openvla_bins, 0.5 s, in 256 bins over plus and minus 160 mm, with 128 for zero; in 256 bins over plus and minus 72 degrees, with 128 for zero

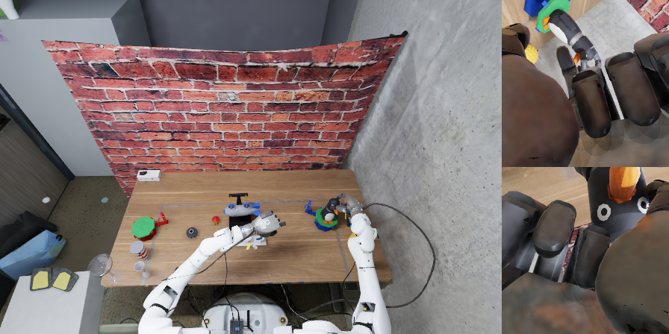R 433 194 1316, -36 38 85, -69 50 -52, 50, tips -71 -134 230, -68 -201 231, -30 -140 134, -6 -137 140, 10 -146 127. L 129 285 1189, 33 22 92, 67 -73 -7, 32, tips -60 150 218, -59 191 219, -28 154 120, -7 157 116, 12 162 110. Camera 1339, -1 -65 -76

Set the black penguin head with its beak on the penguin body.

125 130 131 128 136 121 8 128 128 128 128 128 128 128 128 128 128 128 128 128 128 128 128 128 128 128 128 128 91 128 128 128 128 128 128 128 128 128 128 128 128 128 128 128
